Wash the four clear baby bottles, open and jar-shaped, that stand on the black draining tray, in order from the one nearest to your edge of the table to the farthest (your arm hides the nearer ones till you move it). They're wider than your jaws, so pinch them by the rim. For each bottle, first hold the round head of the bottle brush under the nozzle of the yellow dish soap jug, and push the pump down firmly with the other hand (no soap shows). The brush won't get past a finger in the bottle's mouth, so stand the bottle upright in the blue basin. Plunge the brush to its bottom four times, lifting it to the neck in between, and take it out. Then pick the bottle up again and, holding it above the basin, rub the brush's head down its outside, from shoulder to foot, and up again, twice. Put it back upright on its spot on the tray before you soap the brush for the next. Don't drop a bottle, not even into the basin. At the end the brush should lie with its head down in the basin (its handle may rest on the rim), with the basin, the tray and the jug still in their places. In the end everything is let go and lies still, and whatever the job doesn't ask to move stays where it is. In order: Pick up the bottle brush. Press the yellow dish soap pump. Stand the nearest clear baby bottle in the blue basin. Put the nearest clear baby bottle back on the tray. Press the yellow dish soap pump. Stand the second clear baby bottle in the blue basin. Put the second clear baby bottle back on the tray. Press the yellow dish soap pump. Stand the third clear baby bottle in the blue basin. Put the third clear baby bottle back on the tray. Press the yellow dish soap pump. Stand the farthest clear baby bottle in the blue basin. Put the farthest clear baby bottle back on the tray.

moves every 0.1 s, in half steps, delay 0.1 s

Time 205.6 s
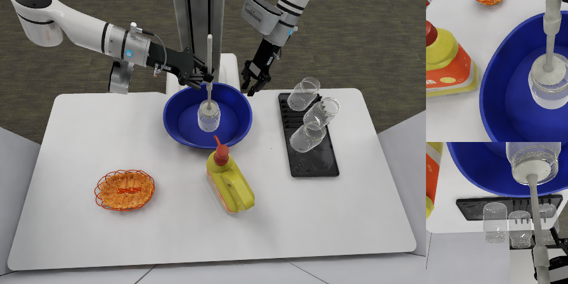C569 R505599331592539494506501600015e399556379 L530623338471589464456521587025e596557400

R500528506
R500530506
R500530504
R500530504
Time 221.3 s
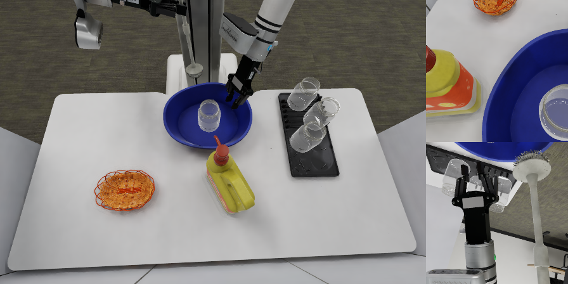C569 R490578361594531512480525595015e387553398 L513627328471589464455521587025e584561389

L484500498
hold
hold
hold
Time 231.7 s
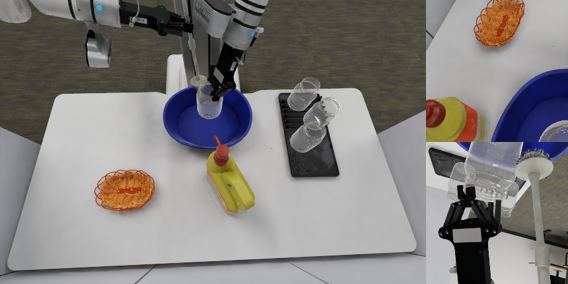C569 R493582354595529512480524595015e391556392 L506614325471589464455521587005e576557375

R502470498
R498472506
R496474512
R494476516
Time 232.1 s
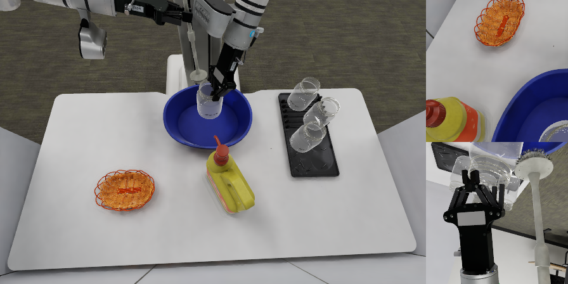C569 R493576355595529512480525595015e389554392 L506614325471589464455521587005e576557375

R492478516
R492478516
R492478514
R496486508
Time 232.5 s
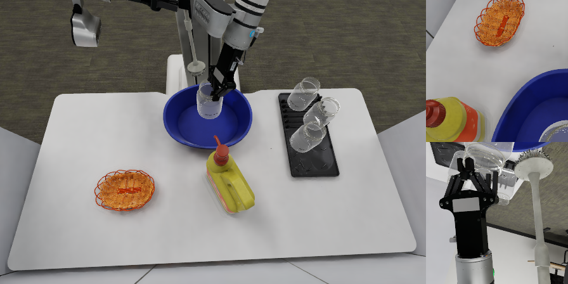C569 R491571359595529512480525595015e387552394 L506614325471589464455521587005e576557375

R498496502
hold
hold
L510500484500494500495e502500500
L545496445498478500495e506498502
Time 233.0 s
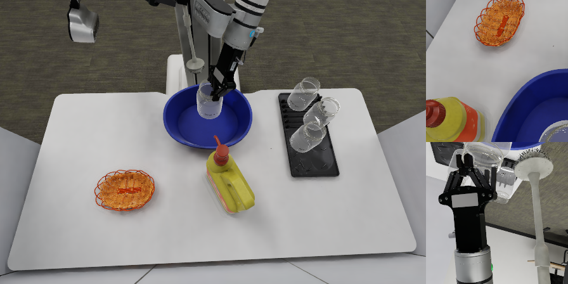C569 R491571359595529512480525595015e386551394 L506614324472589464454521586005e576556375

L597492398494458500495e512496504
L653492370492440498495e520496507
L703492369494426496495e522494509
L739494390496418498495e524492509
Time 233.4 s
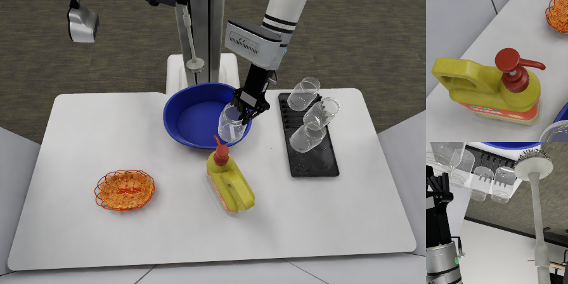C569 R491571359595529512480525595015e386551394 L534611300489587452424524560005e579556376

L756500425500418500495e526492511
L757508465502420500495e526492511
L732512502504428500495e522492511
L693516525506440502495e520494509
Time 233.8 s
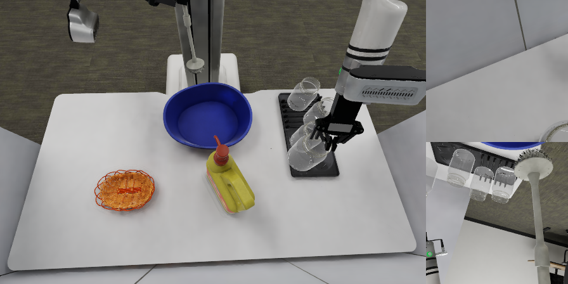C569 R491571359595529512480525595015e386551394 L585612290516587454403523509005e583554378

L641516532506454504495e514494506
L583510524504472502495e510496504
L534504511502490500495e504500502
L508500502
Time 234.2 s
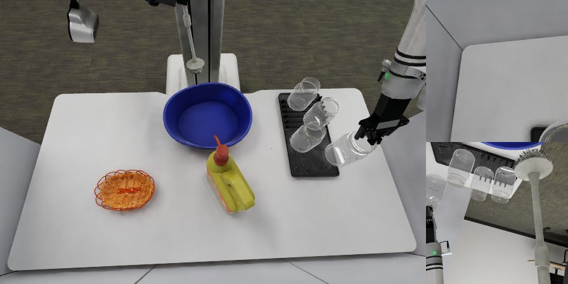C569 R491571359595529512480525595015e386551394 L605614295524589461403521488005e585553379

hold
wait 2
L502510500
L502522500
L500528502
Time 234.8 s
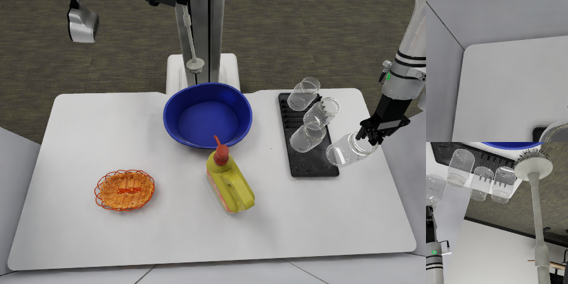C569 R491571359595529512480525595015e386551394 L605616295524589460403521488005e585554379

L500528502
L500528502
L500528502
L500528502
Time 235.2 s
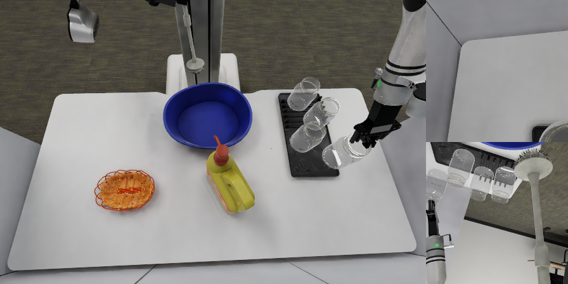C569 R491571359595529512480525595015e386551394 L605622295524589461403521488005e584556380

L500528500
L502528502
L500528502
L500528502
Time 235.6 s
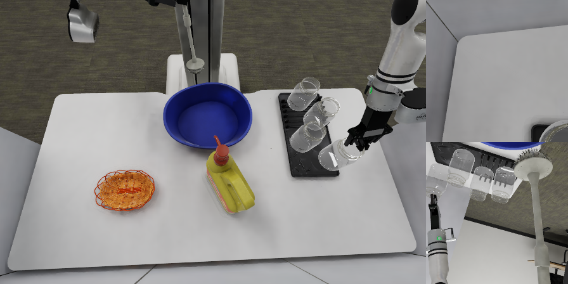C569 R491571359595529512480525595015e386551394 L605627295524589461403521488005e583557380

L500528502
L500526502
L500526502
L500526500
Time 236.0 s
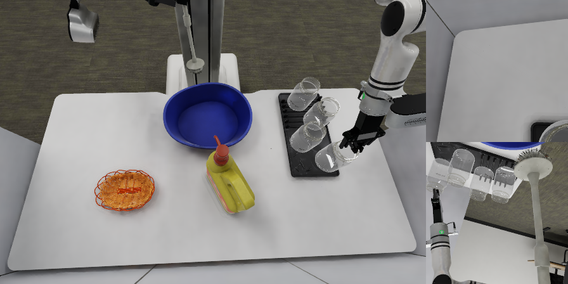C569 R491571359595529512480525595015e386551394 L605632295524589461403521488005e581558381

L500526500
L498520498
L498516498
L500508498
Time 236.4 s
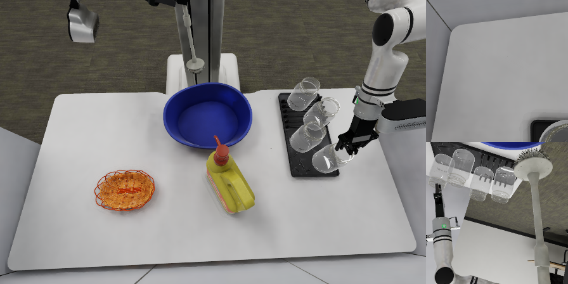C569 R491571359595529512480525595015e386551394 L605637295524589461403521488005e580558381

hold
L498500502500500500522
L498500502500500500522
L500502502500500500517
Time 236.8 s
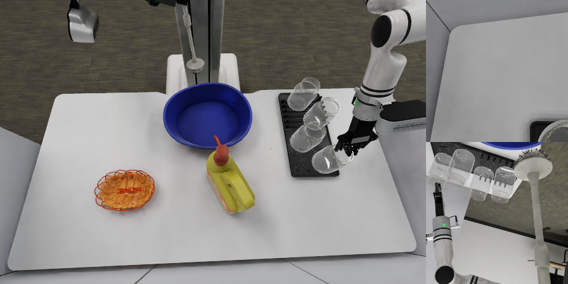C569 R491571359595529512480525595015e386551394 L605637295524589460403521488022e580558381

hold
hold
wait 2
L500488500
L500476500
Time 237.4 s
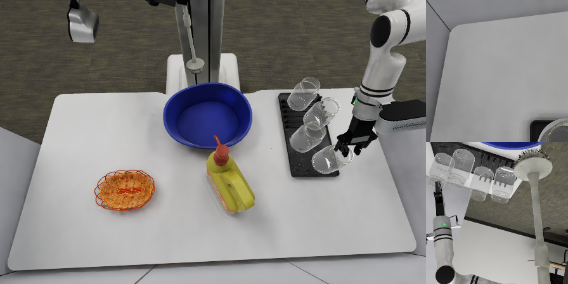C569 R491571359595529512480525595015e386551394 L605636295524589461403521488025e580558381

L502470498
L504470498
L502470498
L502470498
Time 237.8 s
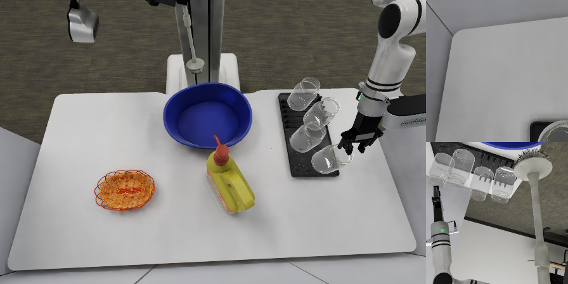C569 R491571359595529512480525595015e386551394 L605631295524589461403521488025e582558381

L502470500
L502468498
L502468498500500500536
L502468498498500500536
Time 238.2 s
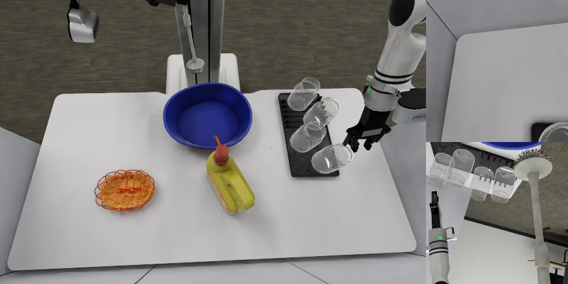C569 R491571359595529512480525595015e386551394 L605625296524589461403521488037e583557381

L502480496498500500524
L502494500500500500506
hold
L500496498
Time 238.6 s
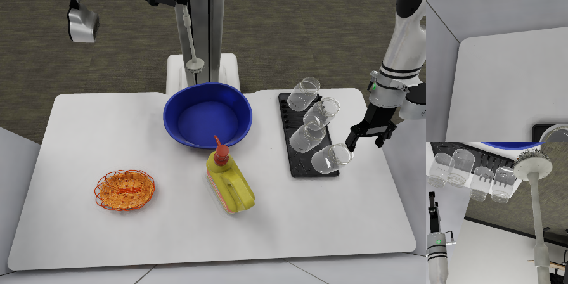C569 R491571359595529512480525595015e386551394 L605623296524589461403521488060e584556381

L500496496
L500496496
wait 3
R504508504498498502490e502502496
R514532510490488508490e509502480
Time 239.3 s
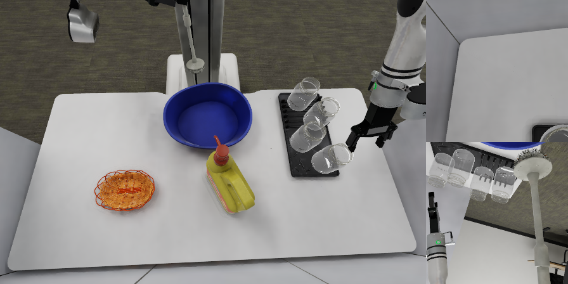C569 R491572359595530513480525595015e387551392 L605622295524589460403521488060e584556380

R529562521478476513490e519502458
R539588531465464521490e530502441
R537610537455454527490e542500427
R529626539445442529490e552494417
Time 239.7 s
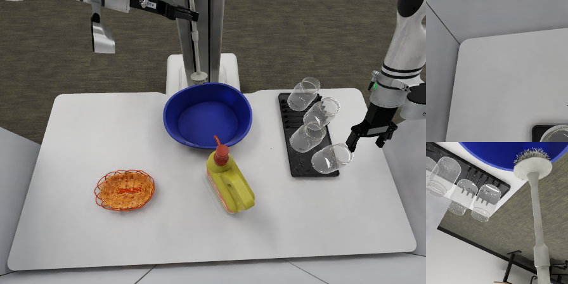C569 R497590366584548526453540578015e392551383 L605622295524589460403521488060e584556380

R515640532437430532490e564488412
R498642518431422532490e574480410
R480636495427414532490e580474416
R467624469425408532490e586468424
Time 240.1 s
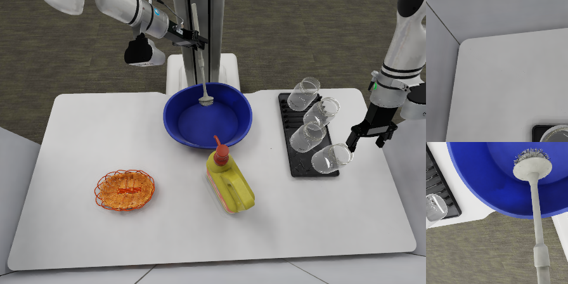C569 R494621370550580532413547516015e405547367 L605622295524589460403521488060e584556380

R461602443427406528490e586464434
R464576425433410526490e581462448
R470552413439418524490e575464460
R482530416449428521490e565468470
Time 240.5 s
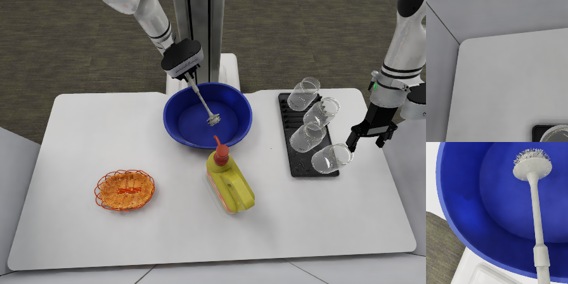C569 R484639357516598509421518441015e420541356 L605622295524589460403521488060e584556380

R492516430464446515490e549476481
R501506456478468507490e530486489
R504500484490488502490e514494496
R506498498
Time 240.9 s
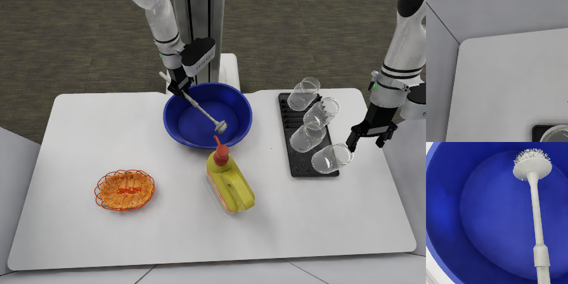C569 R482642347508600494438500421015e428537352 L605622295524589460403521488060e584556380

R506500502
R504500500
R506500500
R506500500
hold
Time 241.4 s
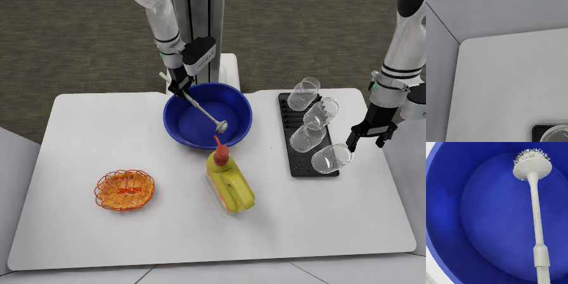C569 R483642347508600494439500421015e428537352 L605622295524589460403521488060e584556380

hold
hold
R500508500
R500518500
R500522502
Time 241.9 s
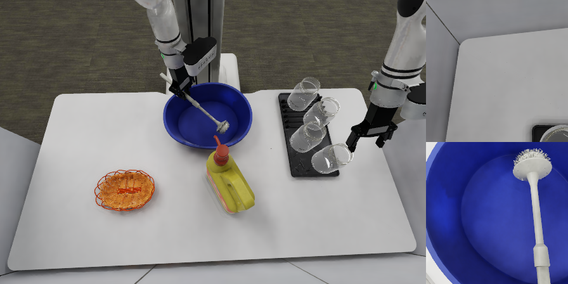C569 R483643346508599493439500421015e428538353 L605622295524589460403521488060e584556380

R500522504
R500522504e498532514
R498520504e496534516
R496518506
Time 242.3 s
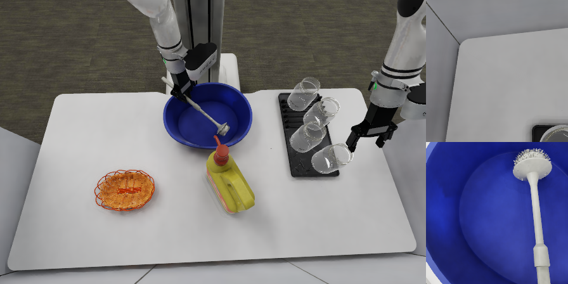C569 R484647346508599493439500421015e429542354 L605622295524589460403521488060e584556380

R498514504
R500508502
R498504502
R498502502502500500514
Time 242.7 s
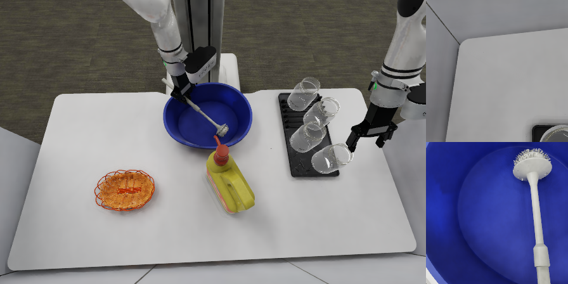C569 R483649347508599494439500421015e429544355 L605622295524589460403521488060e584556380

R498502502502500500512
R500500502500502500509
hold
hold
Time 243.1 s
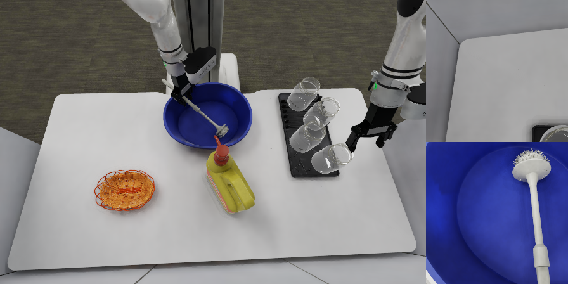C569 R483649347508599494439500421025e428544355 L605622295524589460403521488060e584556380

hold
hold
R500490502
R500480500
R498476496e492496500
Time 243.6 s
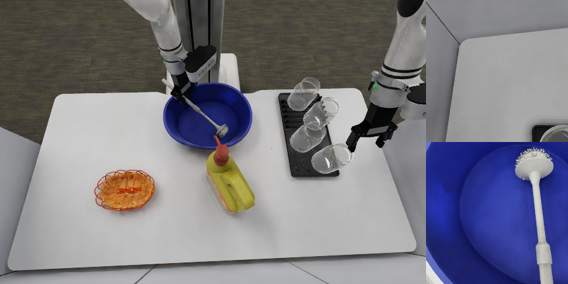C569 R484647348508600495439501421025e428543355 L605622295524589460403521488060e584556380

R498474494e492496500
R496476498
R496476496
R498474494500500500536
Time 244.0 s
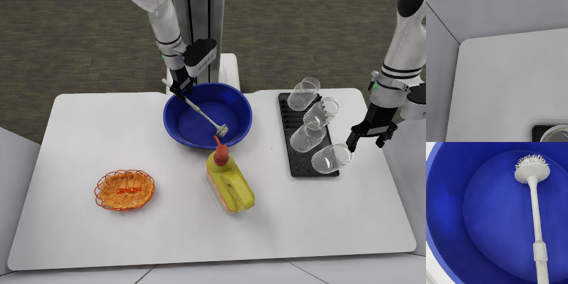C569 R483642348508600494439501421025e427542355 L605622295524589460403521488060e584556380

R498474494500500500536
R498474494498500502524
R498472494498500502507
R500472496
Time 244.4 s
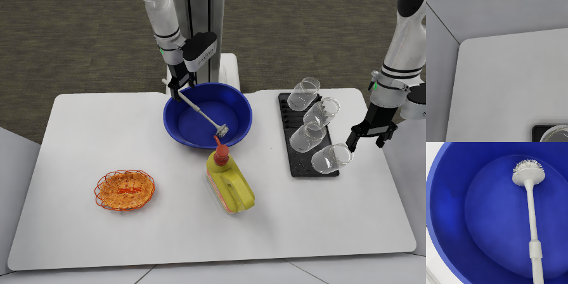C569 R483637348508600495439501421060e426539353 L605622295524589460403521488060e584556380

R498474494
R498484494
R498494494
R500498496
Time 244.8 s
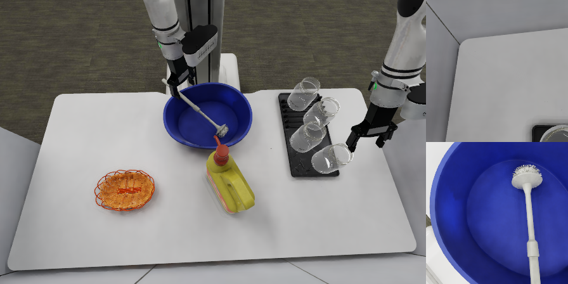C569 R483634347507600495439500421061e426537353 L605622295524589460403521488060e584556380

R500498496
R500498496
hold
hold
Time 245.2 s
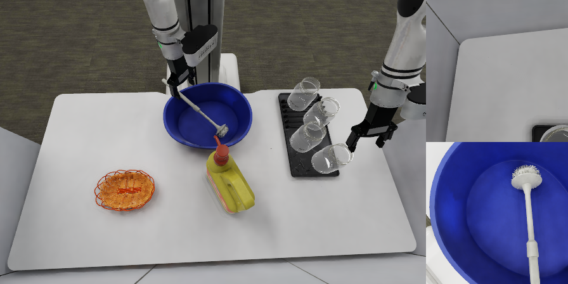C569 R483634347508600494439500421061e426537353 L605622295524589460403521488060e584556380

hold
hold
hold
hold
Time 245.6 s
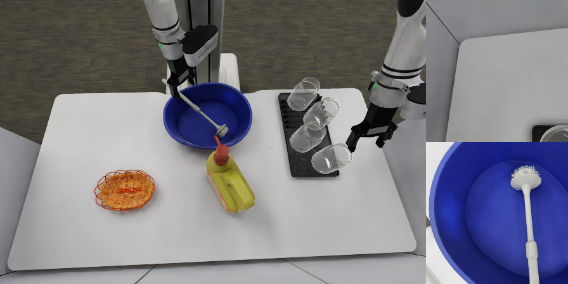C569 R483634347507600494439500421061e426537353 L605622295524589460403521488060e584556380

hold
hold
hold
hold
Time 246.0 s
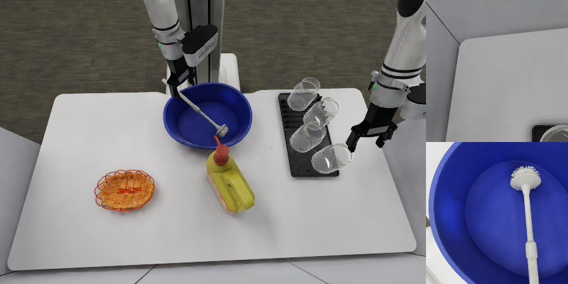C569 R483634347507600494439500421061e426537353 L605622295524589460403521488060e584556380

done
